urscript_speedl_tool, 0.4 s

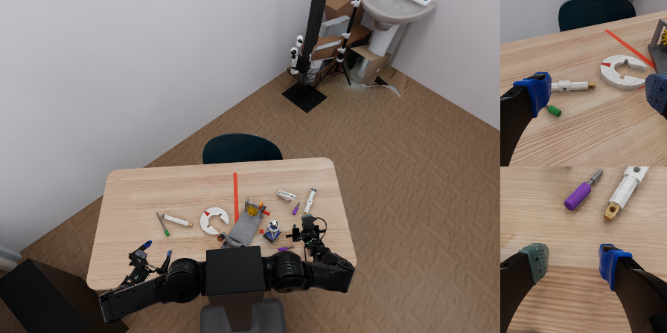R 212 1277 443, -12 69 71, 99 2 14, 46. L -363 1153 311, 41 14 90, 91 -2 -42, 86. Camera 1334, -1 86 51, 100 1 0

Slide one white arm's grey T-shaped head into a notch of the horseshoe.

speedl(in_tool([0.044, 0.059, 0.062, -0.50, -0.14, 0.41]), a=5) # right
rq_move(133) # right
speedl(in_tool([-0.002, 0.003, -0.002, -0.01, 0.00, 0.00]), a=5) # left
rq_move(22) # left
